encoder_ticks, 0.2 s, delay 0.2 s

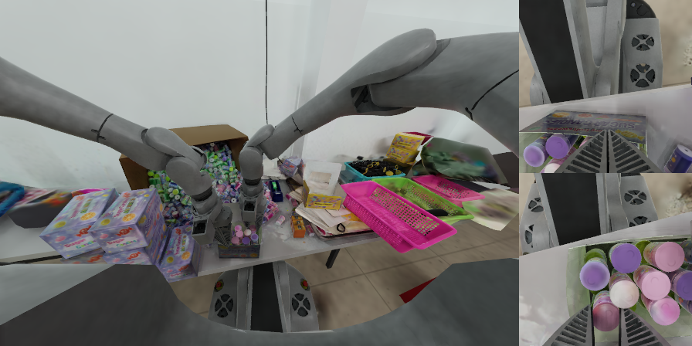R joints 30 -6 -130 -96 16 9 52, 173 45 97, 4 1 -100, 8 100 1, 28. L joints -48 52 153 -135 15 -14 -42, 91 135 114, 6 -17 -98, -1 99 -17, 0. Base. Camera -241 24 603, 86 -1 -50, -1 -100 0
2386,1976,564,953,2229,2149,2635,28,1498,2641,3790,514,2218,1884,1573,0,0,0,2048

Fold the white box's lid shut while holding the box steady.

2386,1976,564,951,2229,2143,2631,43,1498,2641,3790,514,2218,1884,1573,0,0,0,2048
